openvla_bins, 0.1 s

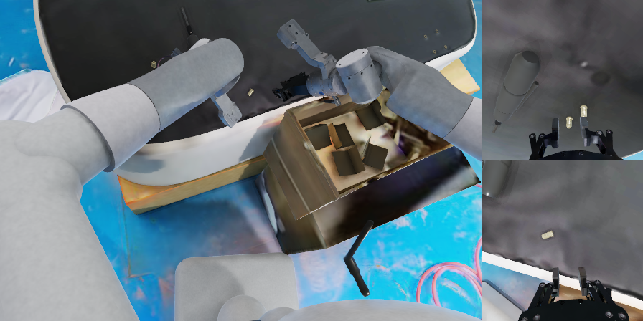R 105 -190 776, -45 -15 88, 71 -66 25, 25. L -158 -207 740, -42 -18 89, -63 77 -14, 28. Camera 1486, 17 -34 -92

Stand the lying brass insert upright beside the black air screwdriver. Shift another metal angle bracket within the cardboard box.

140 131 126 125 133 137 88 134 128 128 129 134 121 103
